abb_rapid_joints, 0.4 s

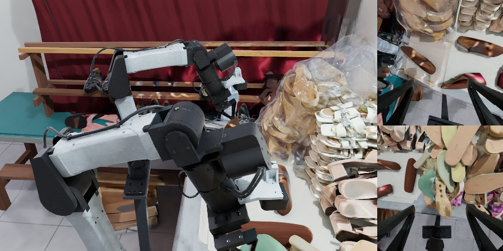R joints -12 76 97 -85 -7 -10, 269 -268 305, 45 2 -89, 0 -100 -3, 98. L joints 12 79 83 -66 -4 0, 318 308 245, 45 17 -88, 23 -97 -7, 98. Camera 159 -651 763, 2 85 -52, 100 -3 0
T_ROB_R: MoveAbsJ [-12.3,76.1,97.1,-84.8,-6.8,-10.4], vmax, fine, tool0;
T_ROB_R: g_MoveTo 98.2;
T_ROB_L: MoveAbsJ [11.9,79.4,83.4,-65.6,-3.9,0.4], vmax, fine, tool0;
T_ROB_L: g_MoveTo 98.2;

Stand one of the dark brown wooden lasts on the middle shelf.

T_ROB_L: MoveAbsJ [10.3,82.4,64.7,-35.3,-23.6,-17.9], vmax, fine, tool0;
